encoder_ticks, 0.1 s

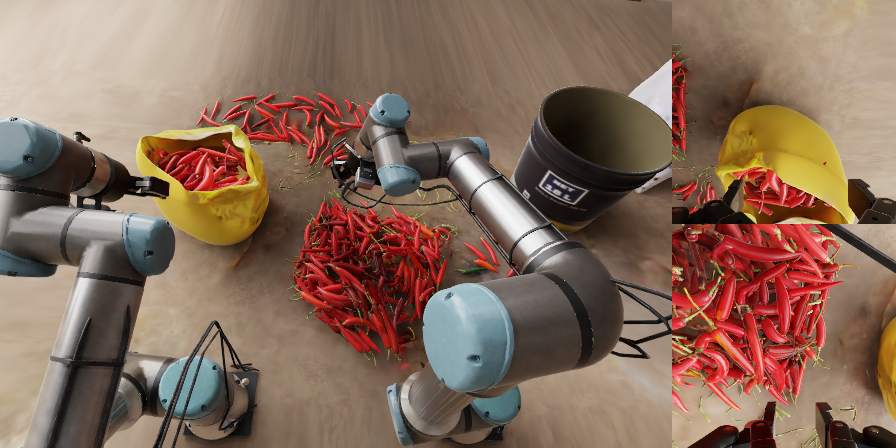R joints 102 -87 104 -120 -80 17, 507 -10 249, 19 23 -96, 4 97 24, 36. L joints 84 -131 113 -101 -87 -5, 321 417 422, 48 0 -88, 0 100 0, 87. Camera -157 36 1031, 56 -2 -83, 1 -100 3
3203,1061,3227,679,1142,2240,36,3009,554,3337,904,1056,1991,87

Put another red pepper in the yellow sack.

3066,993,3329,709,1133,2191,35,3009,554,3337,904,1056,1991,87
